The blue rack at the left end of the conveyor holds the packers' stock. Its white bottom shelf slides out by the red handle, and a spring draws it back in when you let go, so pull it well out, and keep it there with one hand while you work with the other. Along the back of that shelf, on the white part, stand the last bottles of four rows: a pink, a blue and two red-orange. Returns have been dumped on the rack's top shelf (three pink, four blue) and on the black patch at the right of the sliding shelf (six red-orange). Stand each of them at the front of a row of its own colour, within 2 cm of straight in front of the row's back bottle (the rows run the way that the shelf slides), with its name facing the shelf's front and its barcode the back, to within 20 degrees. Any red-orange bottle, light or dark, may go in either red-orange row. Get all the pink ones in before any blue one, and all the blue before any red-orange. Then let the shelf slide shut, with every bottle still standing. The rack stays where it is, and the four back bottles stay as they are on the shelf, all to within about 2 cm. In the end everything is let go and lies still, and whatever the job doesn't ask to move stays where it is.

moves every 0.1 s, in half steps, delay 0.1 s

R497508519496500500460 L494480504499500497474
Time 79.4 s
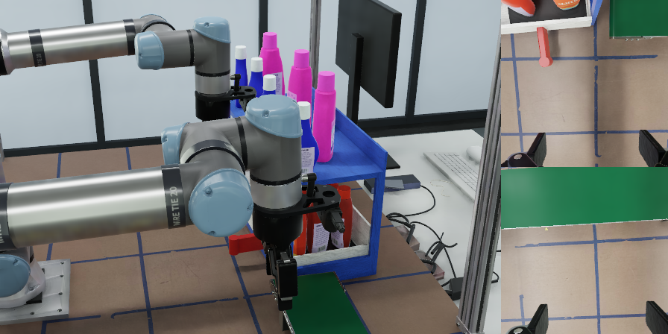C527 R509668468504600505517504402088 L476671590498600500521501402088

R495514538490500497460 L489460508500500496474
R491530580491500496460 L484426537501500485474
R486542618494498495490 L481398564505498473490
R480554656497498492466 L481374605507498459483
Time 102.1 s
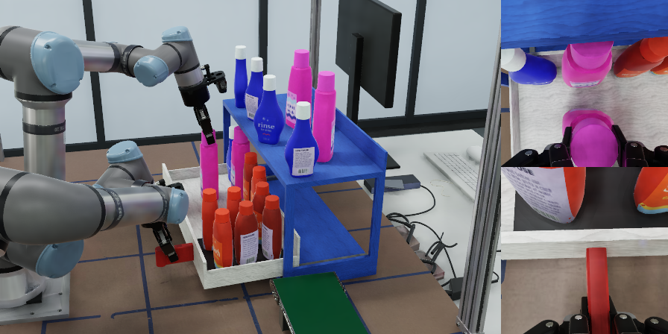C527 R448742607531595508528500404017 L468698690525597506522500402041

R502492501 L501482498
R502492501 L502462496
R502492501 L512450499500494500490
R502492501 L524438501500490500490
R502492501 L534432504500486500490
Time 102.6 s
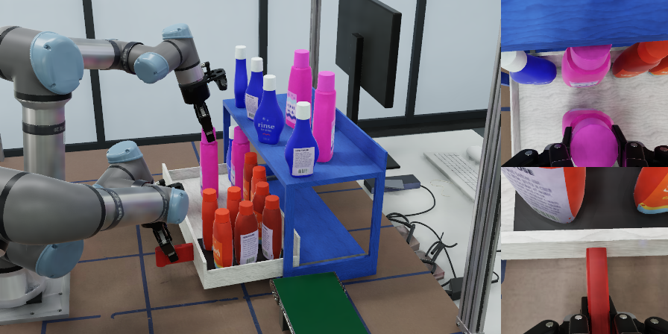C527 R448742607531595508528500404017 L469695690525597505523500403041

R502492501 L542428505500484500490
R502492501 L538458505500486500490
R502492501 L531488505500488500490
R502492501 L521502504500492500490
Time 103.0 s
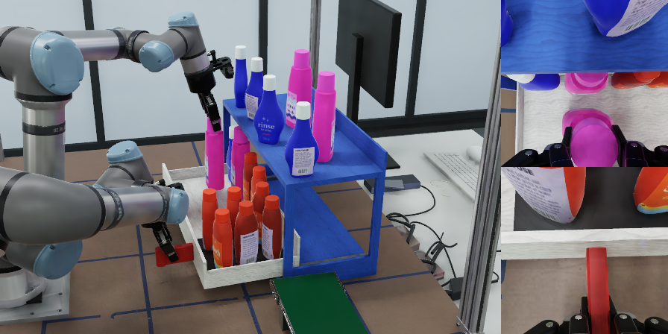C527 R448742607531595508528500404017 L473688691525597507528499404041

R502492501 L513508502
R502492501 L505504503
R502492501 L504502502
R502492501
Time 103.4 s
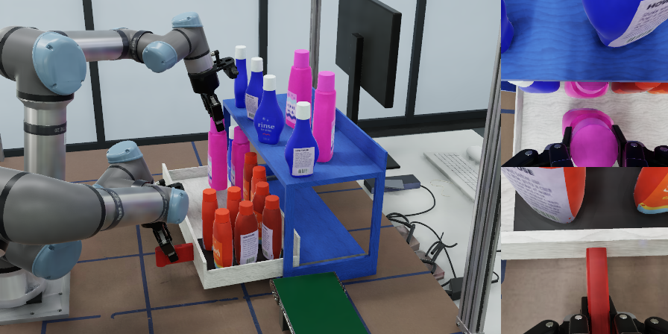C527 R448742607531595508528500404017 L475688691524597507531499405041

R502492501
R502492501
R502492501
R502492501
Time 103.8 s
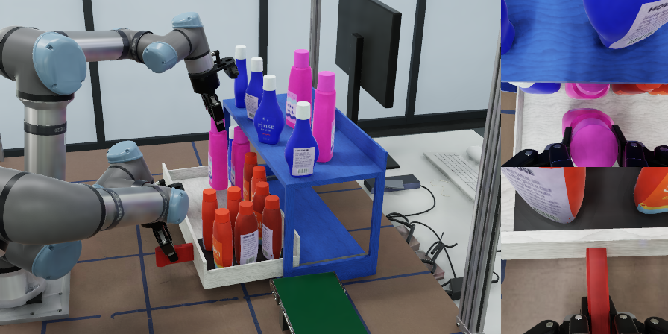C527 R448742607531595508528500404017 L475688691525597508531500405041

R502492501
R502492501 L508514502
R502492501 L518528504
R502492501 L520544505
R502492501 L518554504
R502492501 L513552502
R502492501 L508548502
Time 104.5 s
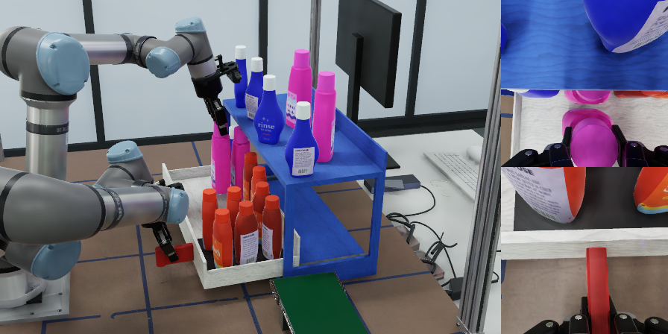C527 R448742607531595508528500404017 L477692692525597508531500405041

R502492501 L504534500500500500514
R502492501 L502524501500500500511
R502492501 L500514500500500500511
R502492501 L500508500500500500511
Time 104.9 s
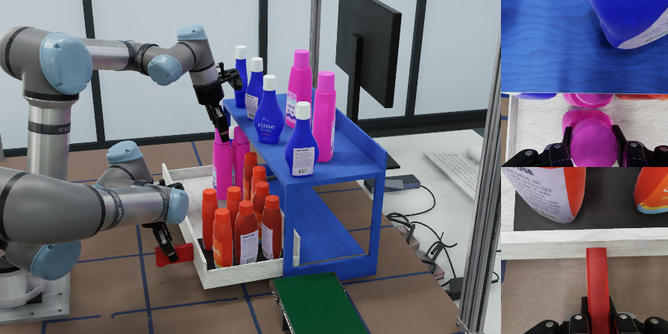C527 R448742607531595508528500404017 L478697692525597508531500405041

R502492501 L500506500500500500511
R502492501 L500504500
R502492501 L500504500
R502492501
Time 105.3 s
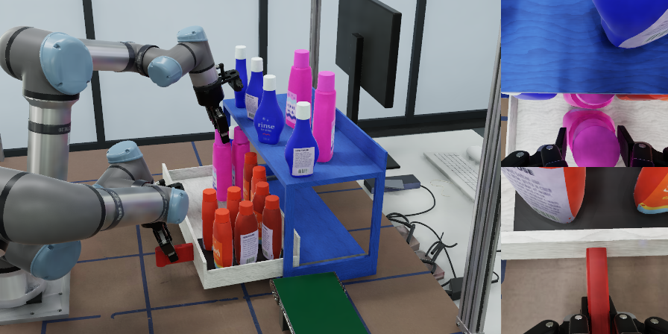C527 R448742607531595508528500404017 L478698692525597508531500405052

R502492501
R502492501
R502492501
R502492501
R502492501 L496476498
R502492501 L493452496
R502492501 L496414494501496498500
R502492501 L499378493502494496500
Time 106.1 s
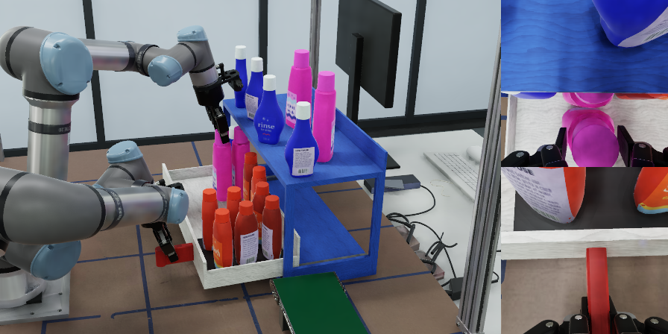C527 R448742607531595508528500404017 L478696692524597507531499405052

R502492501 L518344482504488491508
R502492501 L537320471505482489508
R502492501 L562310448507480486508
R502492501 L582308429508476484508
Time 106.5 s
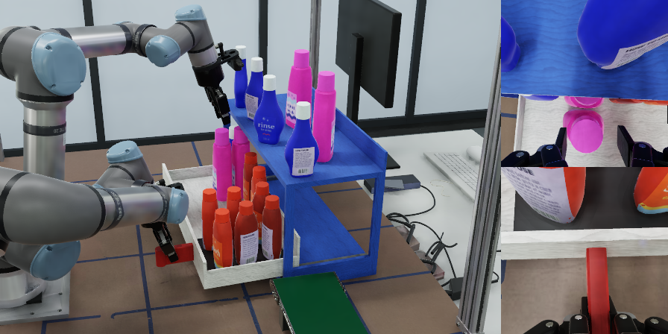C527 R448742607531595508528500404017 L479680690526596510535500406054

R502492501 L600314416509476482500
R502492501 L615320410509476482500
R502492501 L629324417509478482500
R502492501 L640328427509480482500
